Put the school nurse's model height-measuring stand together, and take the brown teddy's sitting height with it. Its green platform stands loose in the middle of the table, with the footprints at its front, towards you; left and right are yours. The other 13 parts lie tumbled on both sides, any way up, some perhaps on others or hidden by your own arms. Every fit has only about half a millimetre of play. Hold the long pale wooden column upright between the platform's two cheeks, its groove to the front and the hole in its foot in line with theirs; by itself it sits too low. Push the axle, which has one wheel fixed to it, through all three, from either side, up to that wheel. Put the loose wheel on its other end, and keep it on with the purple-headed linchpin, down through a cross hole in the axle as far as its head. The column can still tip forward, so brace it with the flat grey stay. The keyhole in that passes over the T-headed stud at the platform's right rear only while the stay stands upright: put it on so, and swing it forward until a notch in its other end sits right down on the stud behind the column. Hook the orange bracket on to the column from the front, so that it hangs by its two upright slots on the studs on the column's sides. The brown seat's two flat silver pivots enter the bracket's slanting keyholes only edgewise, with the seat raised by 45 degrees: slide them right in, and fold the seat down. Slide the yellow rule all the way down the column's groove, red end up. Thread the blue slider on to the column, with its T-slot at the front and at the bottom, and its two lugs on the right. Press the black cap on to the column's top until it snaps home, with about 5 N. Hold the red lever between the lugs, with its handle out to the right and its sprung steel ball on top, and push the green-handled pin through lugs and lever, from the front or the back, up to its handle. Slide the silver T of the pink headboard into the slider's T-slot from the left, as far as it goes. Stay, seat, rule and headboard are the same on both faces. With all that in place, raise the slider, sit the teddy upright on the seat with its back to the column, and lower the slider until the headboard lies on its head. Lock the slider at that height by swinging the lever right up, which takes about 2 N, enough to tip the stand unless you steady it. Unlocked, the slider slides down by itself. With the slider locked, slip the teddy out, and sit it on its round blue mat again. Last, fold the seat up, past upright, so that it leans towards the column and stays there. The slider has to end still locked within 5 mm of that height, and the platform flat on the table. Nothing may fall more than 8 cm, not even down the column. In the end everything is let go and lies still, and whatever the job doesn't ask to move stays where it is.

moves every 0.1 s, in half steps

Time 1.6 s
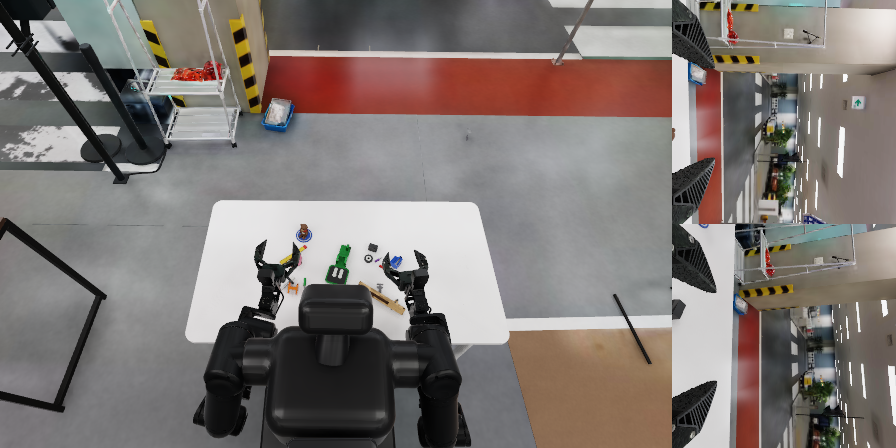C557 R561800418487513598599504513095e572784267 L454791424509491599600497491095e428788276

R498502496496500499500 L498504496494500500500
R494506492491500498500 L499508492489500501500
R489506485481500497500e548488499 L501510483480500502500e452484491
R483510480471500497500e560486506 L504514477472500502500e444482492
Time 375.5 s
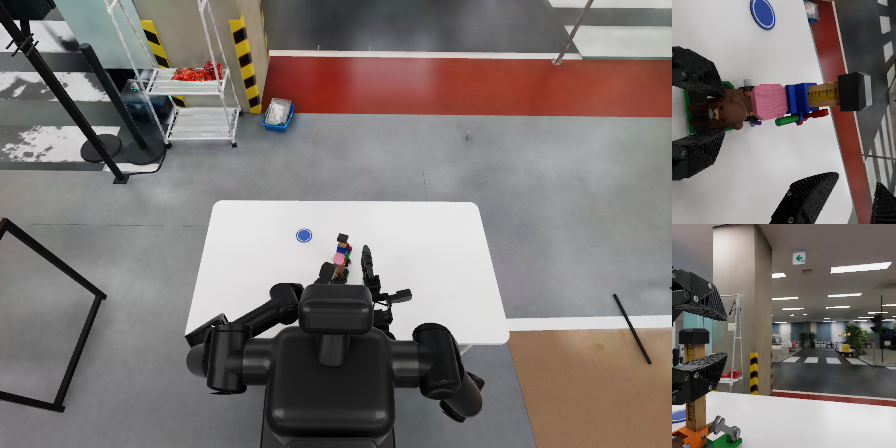C557 R528795414487500599501600500039e589783287 L506829403531562572591503458036e411781318

R496502499501498496467 L494494500
R491506498502496491467 L489488501
R490518494505492481475 L484474500500504500490
R489528491508488472491 L483466496500508500490
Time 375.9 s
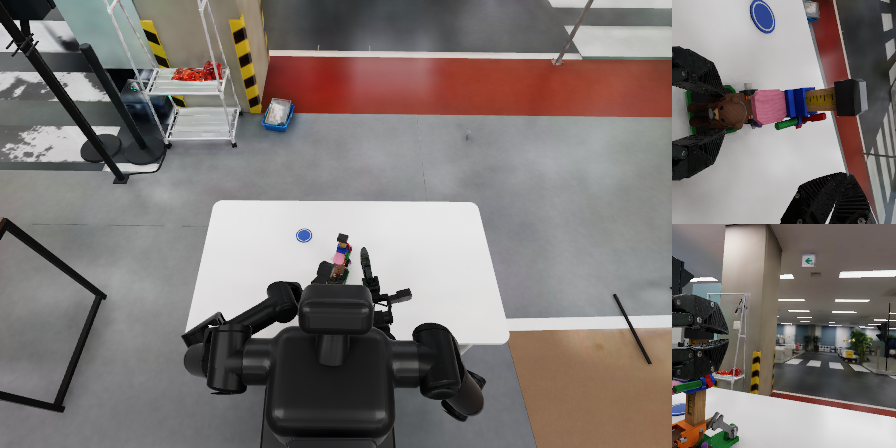C557 R527797413483498599510599504006e590783288 L503826402532562571590503457036e408779318

R491534489509486468500 L477454496500510500490
R489534491508484465500 L474450494500510500490
R488536490510484464500 L472452505500508500490
R491538489511484465500 L472462508500510500490
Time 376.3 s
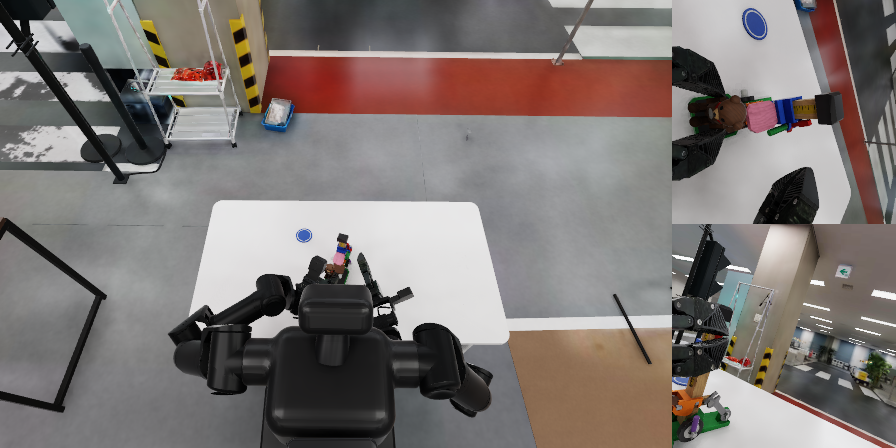C557 R525803411472497596533594513003e596780291 L498818401537564568587502450036e401774320

R489538488510484466500 L471474522500510500490
R491536489508486465500 L470486532500510500490
R491538489508484465500 L468496544499508502490
R491540489510484466500 L464502549500508503490
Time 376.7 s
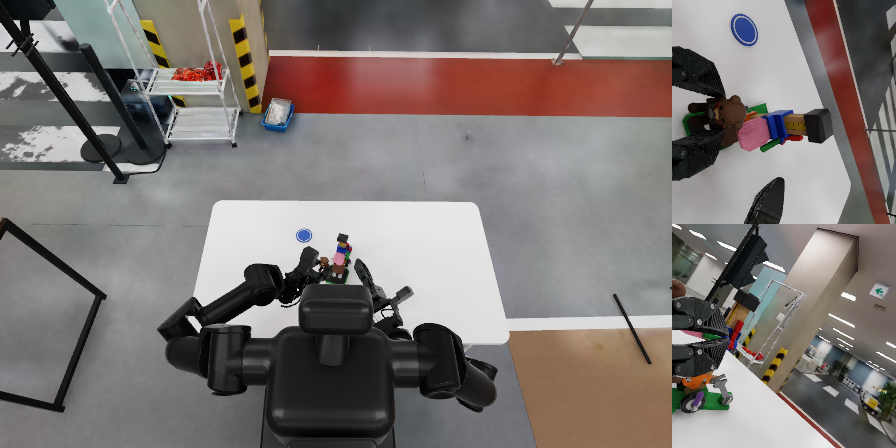C557 R523810409463498593550584522003e599778293 L494816406542564564583501444036e396769323

R492538491511484465500e508494506 L469502550499508502490
R491536489511484465500e508494506 L467502548499508502490
R496534492510486466500 L467502548500508503490
R495536491508486465500 L467506545500508503490
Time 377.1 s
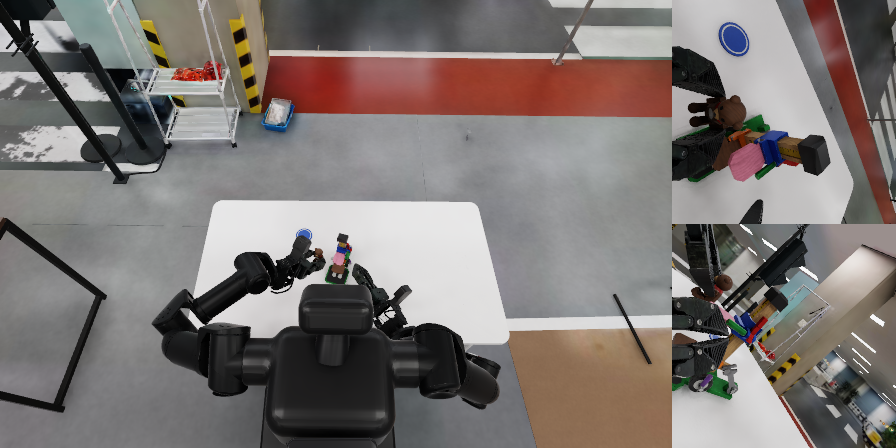C557 R521817406451502587567565536003e601777295 L488817416546565560578501438036e394764327

R493538489508486465500 L468506544499508502490
R493538489510486466500 L469504547499508502490
R492536491510486466500 L469502550499508502490
R492536491510484466500 L470504548499508502490
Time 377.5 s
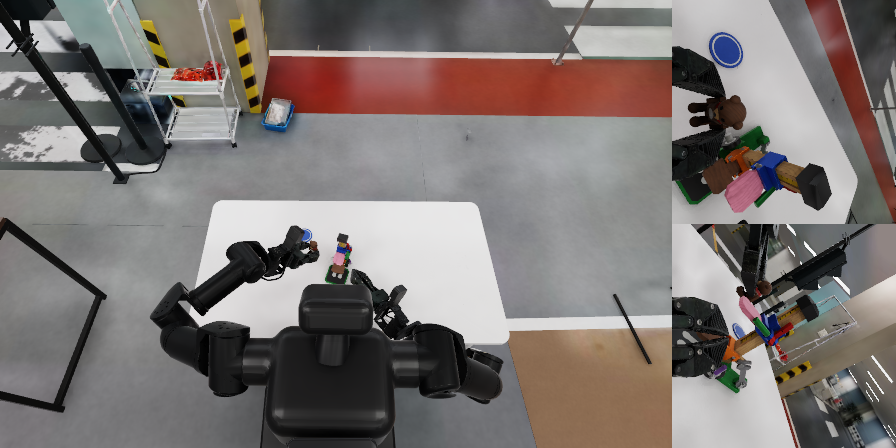C557 R519824404444508582576544548003e604775298 L483818425550566555574500433036e393761331

R494534492510484466500 L470512558499508502490
R495536491510486464500 L472520565499508502490
R494530492507488470500 L476528566499506502490
R495526493508488475500 L479534563499506502490
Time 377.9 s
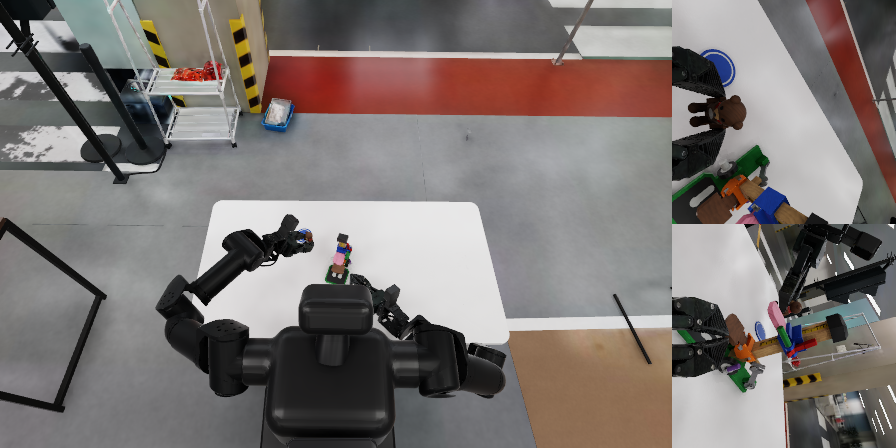C557 R517830402439516578579525556003e606773301 L478821436553567552570500429036e396759337

R495522493508490478500 L481534560
R497524495505492478500 L480534561499504502490
R495524493505490478500 L481534560499506502490
R494518495507490480500 L478534560499504502490
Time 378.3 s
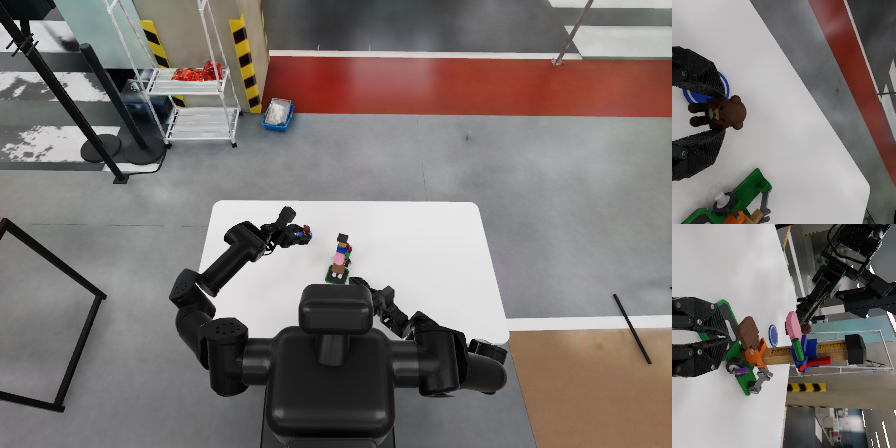C557 R516835401437523574577508564003e607772303 L474829449555568549566500425036e404759344

R497510497505494488500e500500497 L488522537
R489508504504496493500e493506499 L488518529500502500490
R485510508501496493500 L491518532
R485510511501496493500 L487520531499502502490
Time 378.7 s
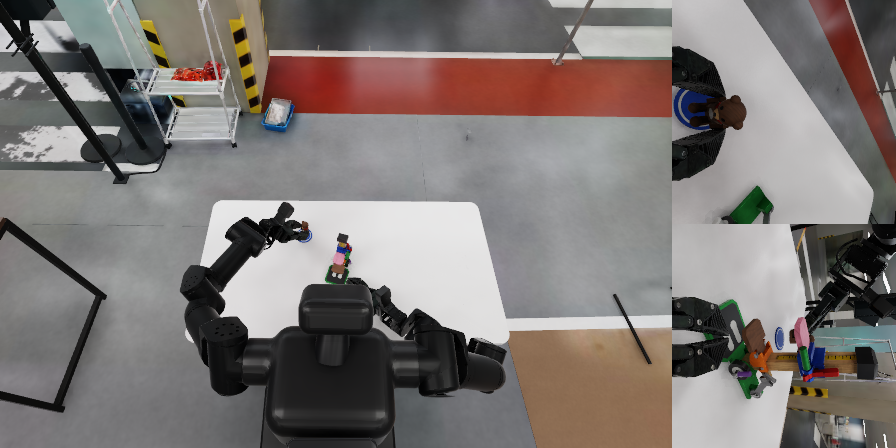C557 R515837401436526572575501566003e606772304 L472833456556568547565500424036e410759349

R484506513 L493514520
R481508513 L494510513
R485506508 L496506505
R492502504 L499510502
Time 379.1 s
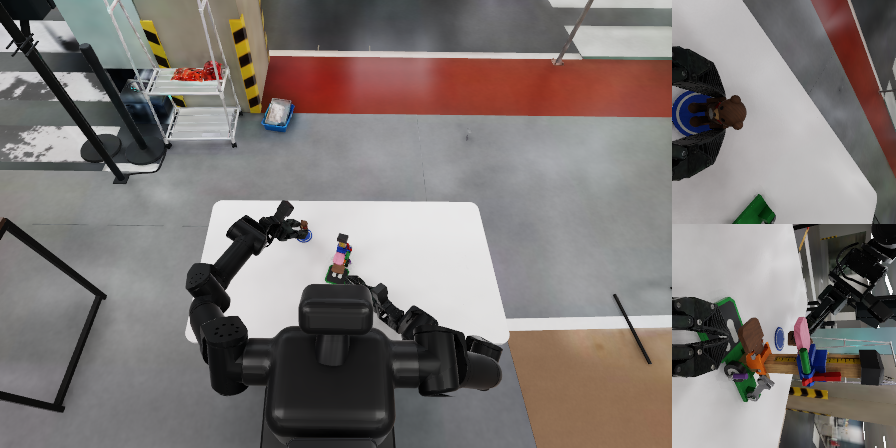C557 R513838404436526572575500566003e604774306 L471835458556569547565500424036e413758351

R496502499 L500514500
R496502499 L501516498
R496502499 L500518497
R496500499 L500516497
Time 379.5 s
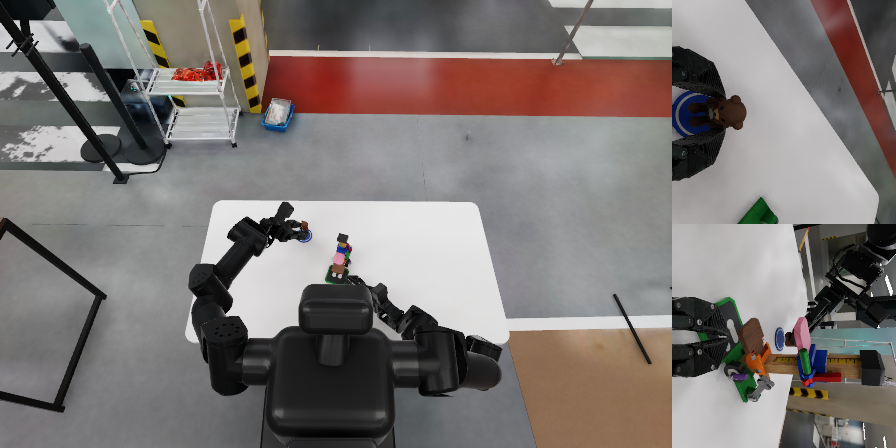C557 R513838404436527572575500567003e604774306 L471838458556568547565500424036e415759352

L500516497
L500510497
L501506496
L500504497
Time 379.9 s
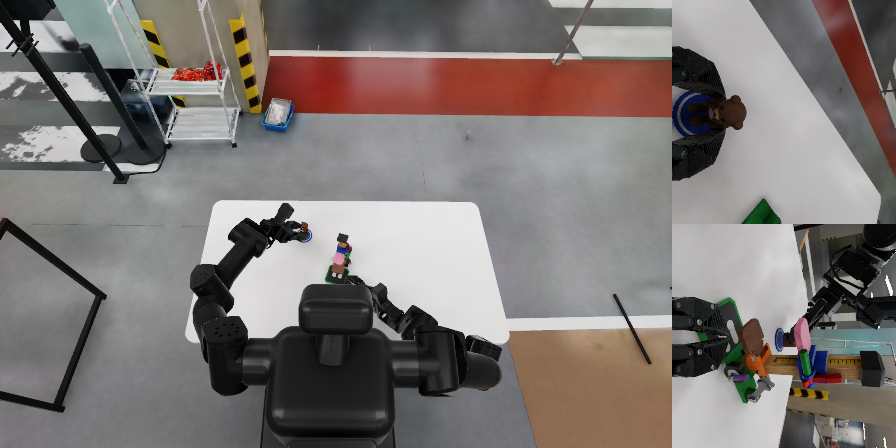C557 R513838404436527572575500567003e604774306 L471839458556569547565500424036e416760352

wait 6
L501506498
L501512498500502500490
L500516497
L497516497
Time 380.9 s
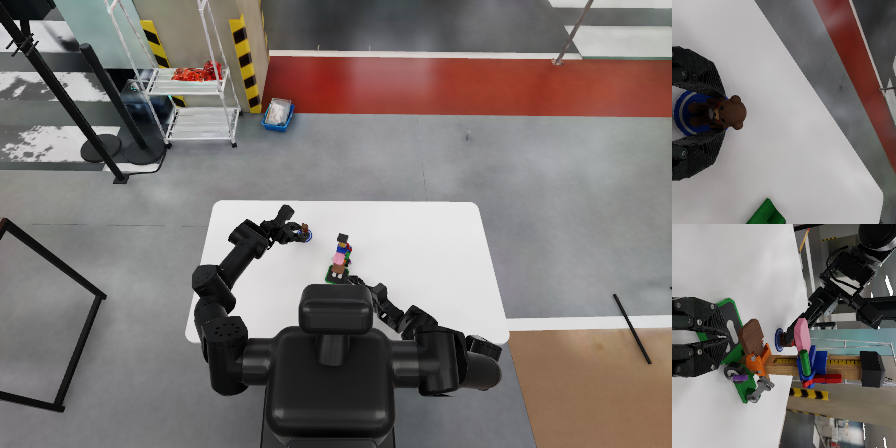C557 R513838404436527572574500567003e604774306 L472841458556568547564500423036e417760352

L498510499
L498506499
L500500500
hold
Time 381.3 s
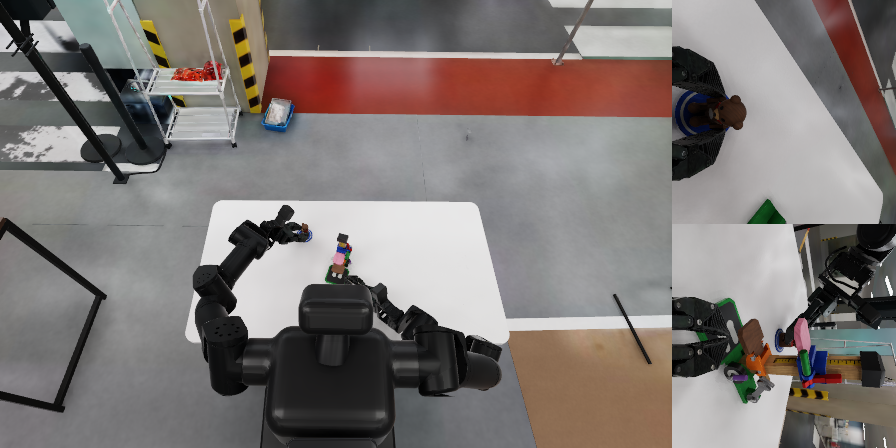C557 R513838404436527572574500567003e604774306 L472842458556568547564500423036e417760352

hold
hold
hold
L500500500501500498515
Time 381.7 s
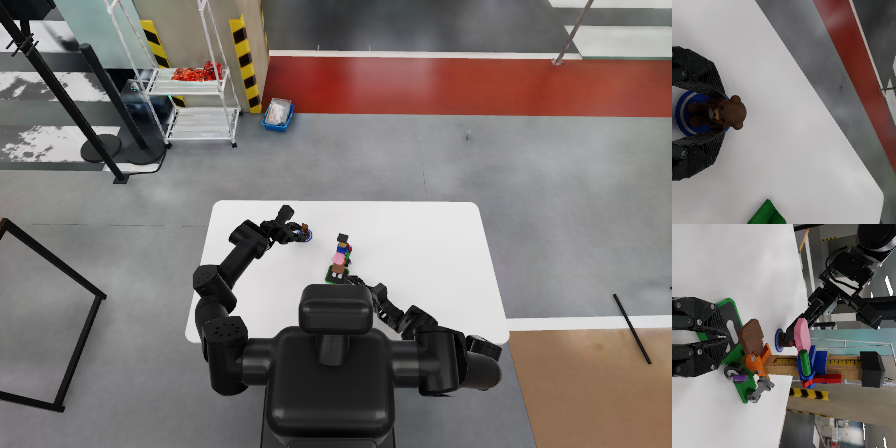C557 R513838404436527572574500567003e604774306 L472842458556568547564500423036e417760352

L500500500501500498515
L500502500500500500513
L499500502500500500506
hold
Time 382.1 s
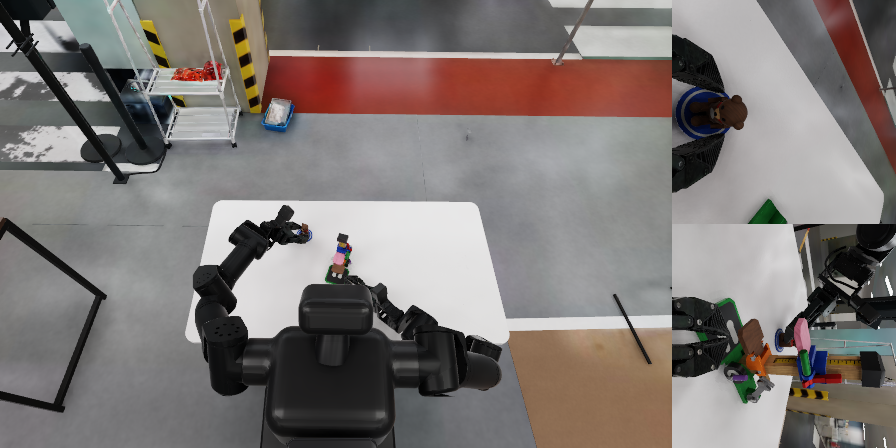C557 R513838404436527572574500567003e604774306 L472842458556568546564500423049e417760352

hold
hold
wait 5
L493492496
L485484493
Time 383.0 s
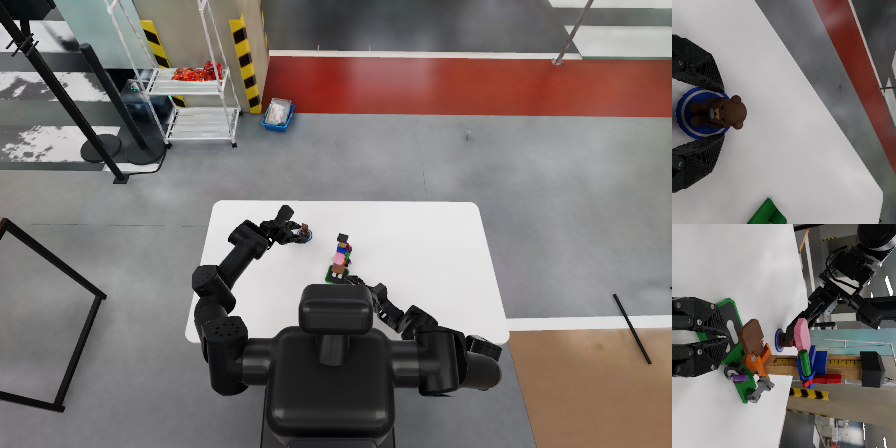C557 R513838404436527572574500567003e604774306 L471841458557568547564500423050e415760351

L473468480
L469458469
L476446464
L488442458
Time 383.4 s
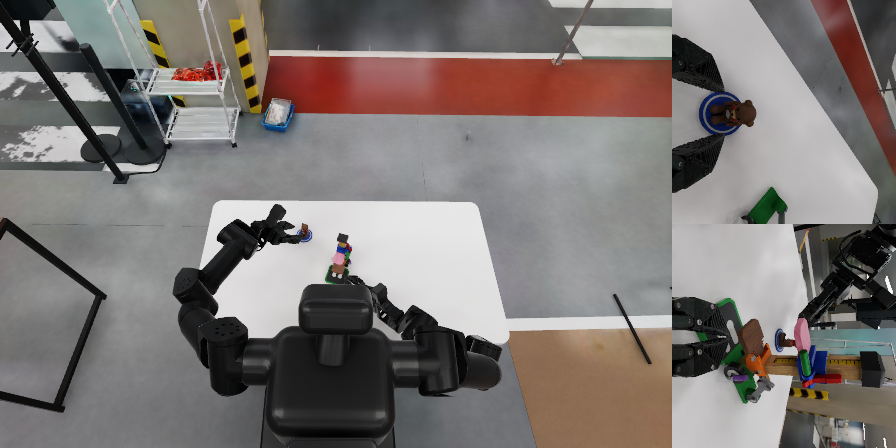C557 R513838404436527572574500567003e604774306 L465832452556568547564500423050e404758346

L500454466
L505472478
L507490488
L502496494
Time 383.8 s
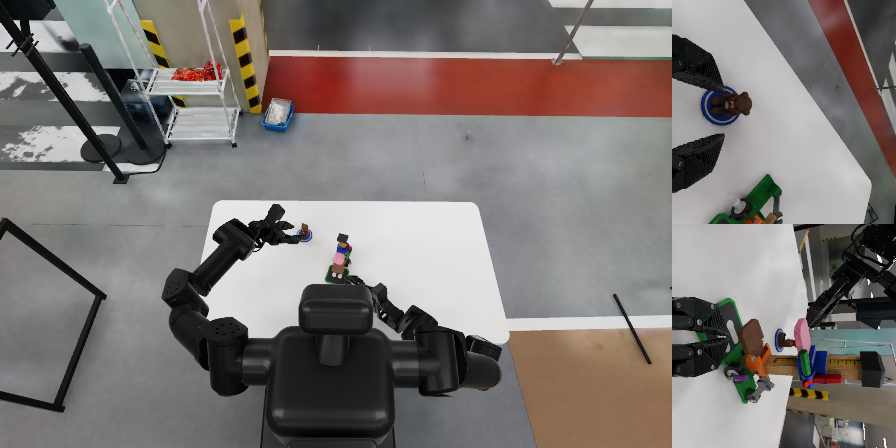C557 R513838404436527572574500567003e604774306 L466827448557568547564500423050e399756343

L498502496
hold
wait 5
R492504506
R484508513
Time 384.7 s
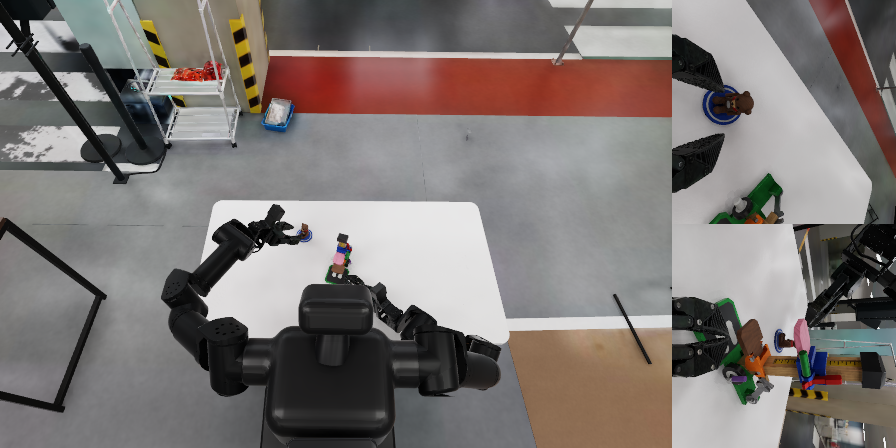C557 R511839404436526572574500567003e603774307 L465827448557568547564500423050e399756343

R482510519
R483510520
R494498510
R503488500
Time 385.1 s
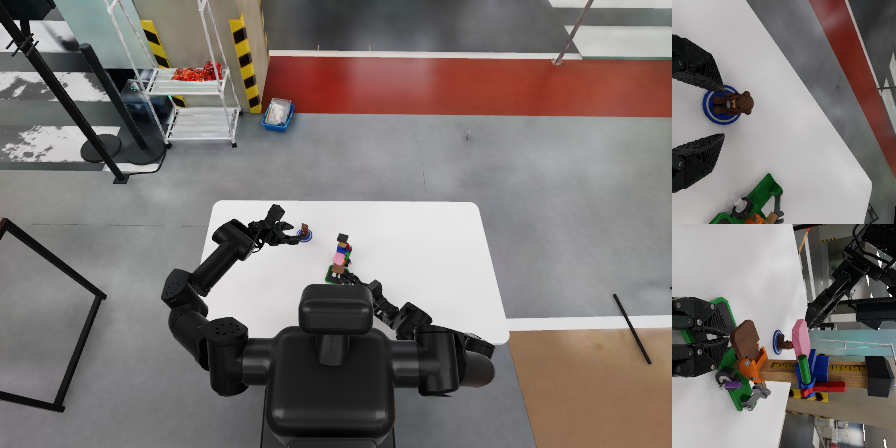C557 R508839407435526572574500567003e600776308 L465827448557568547564500423050e399756343

R507478501
R507476504
R508474506
R509476511
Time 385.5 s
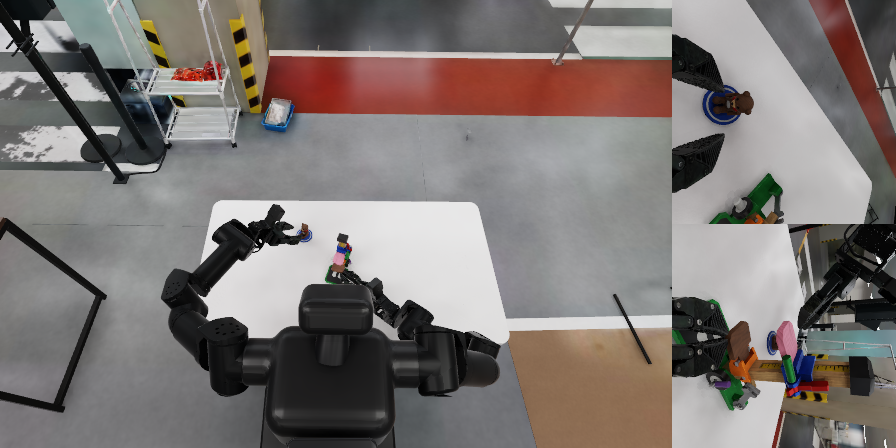C557 R508834407435527571574501567003e603774308 L465827448557568547564500423050e399756343

R509480511
R508482512
R510482513
R510482513
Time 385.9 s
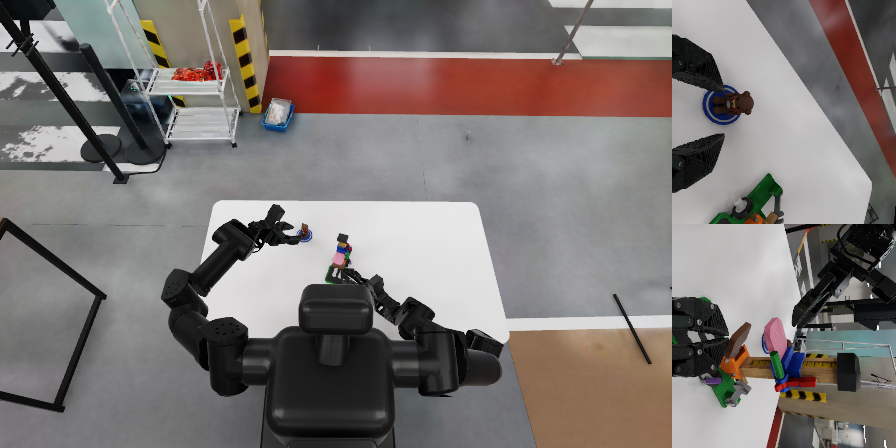C557 R509831408435527571574501567003e605772309 L465827448557568547564500423050e399756343

R511484515
R510486516
R510488516
R510488516
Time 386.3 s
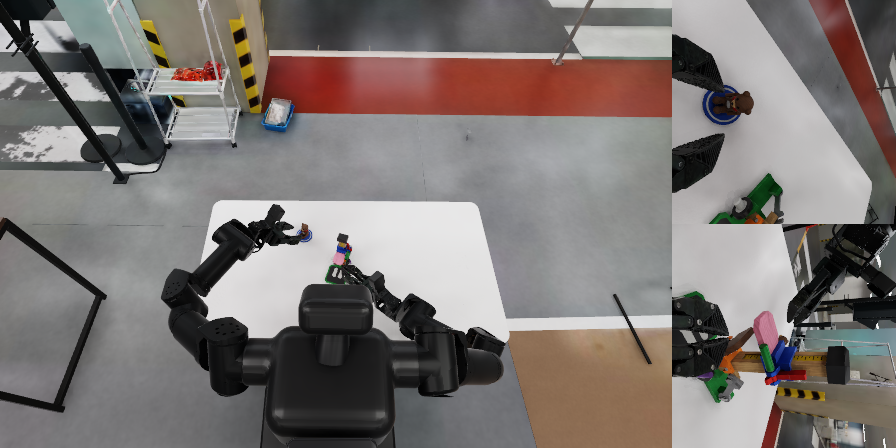C557 R510829410435527571574501567003e606771310 L465827448557568547564500423050e399756343

R510492516
R509494518
R509498518
R508498515
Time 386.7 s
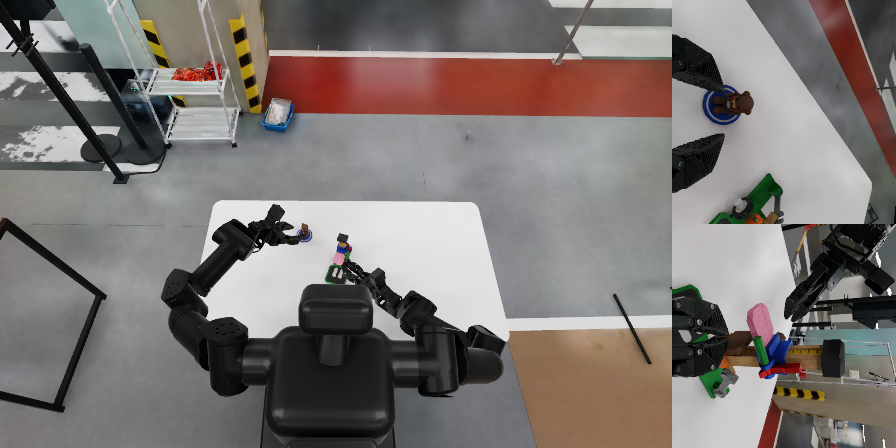C557 R510828413435527571574500567003e606771311 L465827448557568547564500423050e399756343

R505500509
R503502503
hold
hold
hold
hold
R503500503
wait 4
R505500491
